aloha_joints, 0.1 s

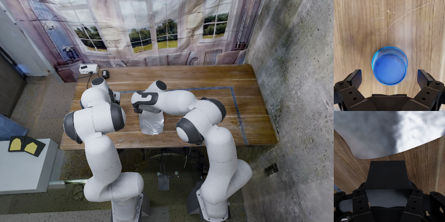R joints 31 29 7 -111 46 157 57, 545 187 121, 11 50 -86, -96 28 3, 49. L joints 4 21 8 -125 -8 144 63, 543 364 81, -2 -4 -100, -100 0 2, 85. Camera -165 26 1256, 51 -2 -86, -5 -100 0
[0.078, 0.364, 0.137, -2.182, -0.144, 2.512, 1.107, 1.00, 0.537, 0.515, 0.121, -1.938, 0.807, 2.749, 0.994, 0.58]

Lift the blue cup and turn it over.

[0.050, 0.365, 0.160, -2.202, -0.100, 2.557, 1.073, 1.00, 0.574, 0.479, 0.085, -1.990, 0.763, 2.775, 1.029, 0.11]
